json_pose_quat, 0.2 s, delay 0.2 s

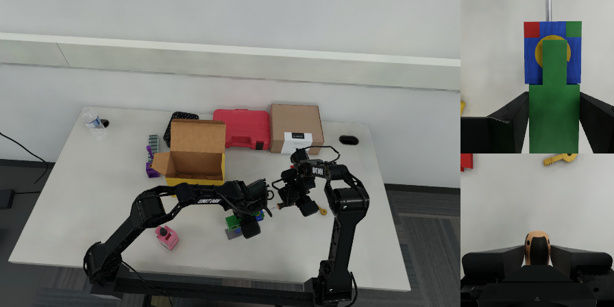R 339 -274 121, -1 0 -100, -89 -46 1, 32. L 243 -86 144, 11 -23 -97, -90 -43 0, 38. Camera -138 -41 1136, 55 3 -84, 9 -100 2
{"right": {"position": [0.339, -0.274, 0.121], "rotation": [0.004, 0.855, -0.518, -0.006], "gripper": 0.032}, "left": {"position": [0.243, -0.086, 0.144], "rotation": [0.070, 0.838, -0.530, 0.110], "gripper": 0.038}}

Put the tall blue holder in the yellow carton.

{"right": {"position": [0.372, -0.250, 0.122], "rotation": [0.004, 0.912, -0.409, -0.003], "gripper": 0.000}, "left": {"gripper": 0.000}}
